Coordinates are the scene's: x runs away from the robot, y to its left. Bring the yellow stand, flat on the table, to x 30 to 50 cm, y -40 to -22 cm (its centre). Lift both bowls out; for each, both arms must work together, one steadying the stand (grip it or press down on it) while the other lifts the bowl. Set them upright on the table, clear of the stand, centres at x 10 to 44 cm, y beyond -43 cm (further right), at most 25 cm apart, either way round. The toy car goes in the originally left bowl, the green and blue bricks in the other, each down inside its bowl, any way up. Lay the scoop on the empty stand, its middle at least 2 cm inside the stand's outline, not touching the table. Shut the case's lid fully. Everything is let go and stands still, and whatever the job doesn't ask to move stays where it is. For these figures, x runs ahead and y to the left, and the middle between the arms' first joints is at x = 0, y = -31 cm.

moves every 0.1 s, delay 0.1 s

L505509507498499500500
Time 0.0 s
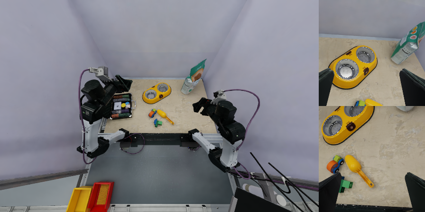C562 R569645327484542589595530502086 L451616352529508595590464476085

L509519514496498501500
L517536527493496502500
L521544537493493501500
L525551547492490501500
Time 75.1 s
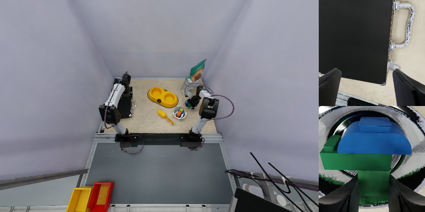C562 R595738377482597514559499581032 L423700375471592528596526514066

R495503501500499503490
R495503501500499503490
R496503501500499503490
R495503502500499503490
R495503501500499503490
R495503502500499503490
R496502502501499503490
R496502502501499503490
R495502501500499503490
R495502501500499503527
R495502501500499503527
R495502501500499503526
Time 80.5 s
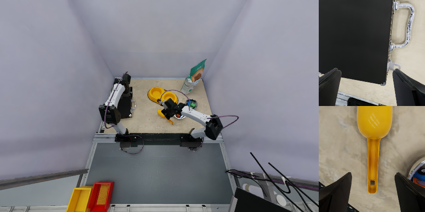C562 R524721339467590528568503573058 L423700375471592528596526514066

R500500507504504500500
R499500505503503500500
R499499503
R499499502
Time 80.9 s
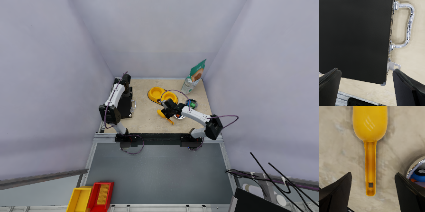C562 R524721340468589531570500571058 L423700375471592528596526514066

hold
hold
R500510499498500498500
R500521496495500495500
R501537494493499492500
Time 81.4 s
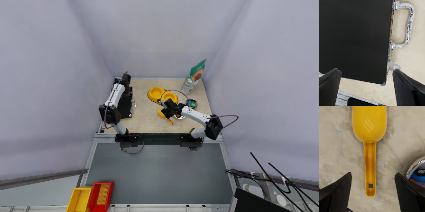C562 R524721340468589531571500571058 L423700375471592528596526514066

R502548492491499491500
R502545494494499494500
R500538498497500497500
R496525501
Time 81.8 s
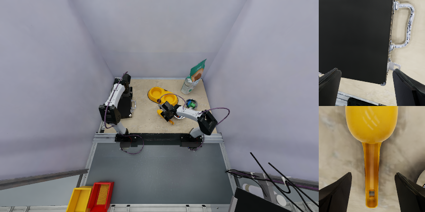C562 R526736337478595523570499572058 L423700375471592528596526514066

R494516504
R495508504
R497504503
R498501502
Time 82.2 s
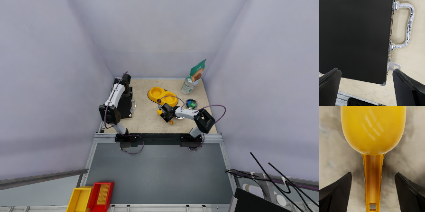C562 R525741338477595523570500572058 L423700375471592528596526514066

hold
hold
R501502499
R501502499
R501501499
R501501499
R501501499
R501501499
R501501499
R501501499
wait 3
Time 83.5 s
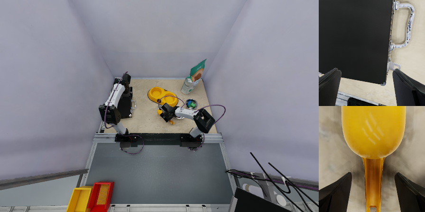C562 R524741338476594524570500572058 L423700375471592528596526514066

R501500499500500500460
R501500499499500500460
R501500499500500500460
R501500499500500500480
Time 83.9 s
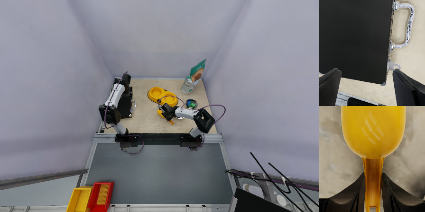C562 R524741338476594523570500571020 L423700375471592528596526514066

R501500499500500500481
R501500499500500500481
hold
hold
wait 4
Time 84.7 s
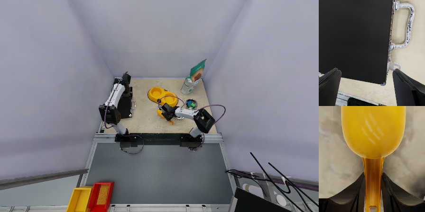C562 R524741338476594524570500571020 L423700375471592528596526514066

hold
R501487499
R501474499
R501451499
R497430503
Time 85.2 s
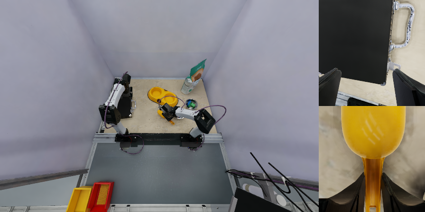C562 R526740337478595522570500571020 L423700375471592528596526514066

R492421512502504502490
R494424516501507502490
R498447527498517499490
R499465539497525497490
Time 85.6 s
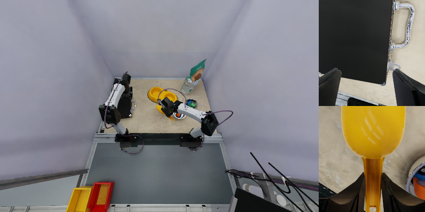C562 R522719341474593526572501570020 L423700375471592528596526514066

R497484560497538497490
R494494573497546497490
R491494583499551499490
R489492588501554500490
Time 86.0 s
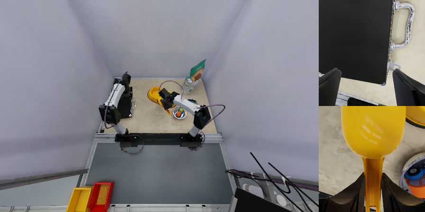C562 R519715357486595528590500543020 L423700375471592528596526514066

R490491582502552500490
R493492573502549499490
R496502558500540498490
R499511547499532497490
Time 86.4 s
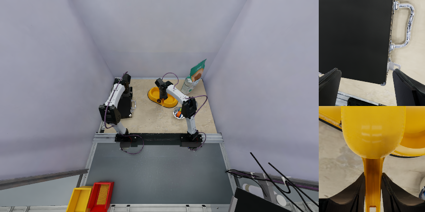C562 R512714381498594533600501502020 L423700375471592528596526514066

R502523533498521497490
R503530525498513496490
R505527515499508497490
R505519513502505498490
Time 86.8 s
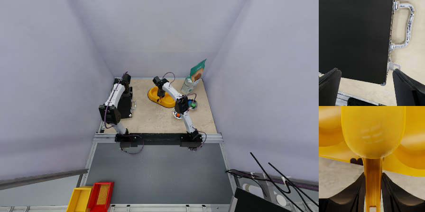C562 R508724393508595530597499478020 L423700375471592528596526514066

R505511511503504499490
R505509512504503500490
R505502512505502500490
R505499511504502500490
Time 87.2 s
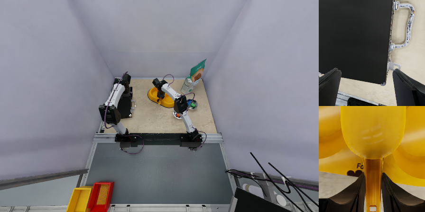C562 R508730394510595528597497475020 L423700375471592528596526514066

R505495509503502501490
R505495509503502500490
R505494509503502500490
R505495508503502500490
R505494509503502500490
R505494508503502500490
R505494509503502500490
R505494509503501500490
R505495508503501500490
R505494508503501500490
R505495508503501500490
R505494508503501500490
R505494508503501500490
R505495508503501500490
R505495508503501500490
R505495508503501500490
R505494508503501500490
R505494508503501500490
R505495508503501500490
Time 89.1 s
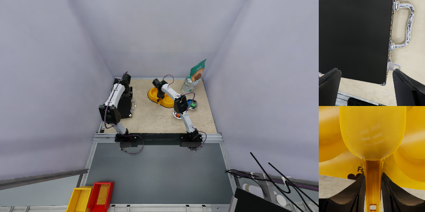C562 R508730394510595529597498475020 L423700375471592528596526514066

R506495507
R506495507
R506495507
R506495507
